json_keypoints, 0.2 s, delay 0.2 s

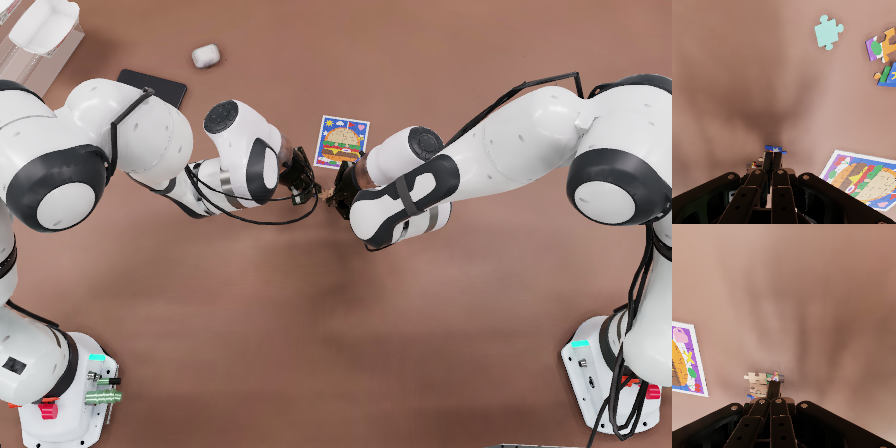R 335 5 24, 10 42 -90, -99 0 -10, 0. L 363 42 24, 0 -41 -91, 100 3 -1, 0. Camera -187 17 1302, 34 -1 -94, -3 -100 0
{"right": {"points": [324.0, -45.3, 132.9, 345.5, 4.6, 25.4, 325.4, 4.6, 23.3]}, "left": {"points": [362.8, 91.3, 133.3, 373.3, 42.0, 23.9, 353.3, 41.4, 24.1]}}

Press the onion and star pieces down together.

{"right": {"points": [324.7, -51.0, 120.0, 344.6, -1.7, 11.9, 324.3, -1.7, 10.1]}, "left": {"points": [356.1, 92.1, 120.0, 364.6, 43.0, 10.4, 344.5, 42.4, 10.9]}}
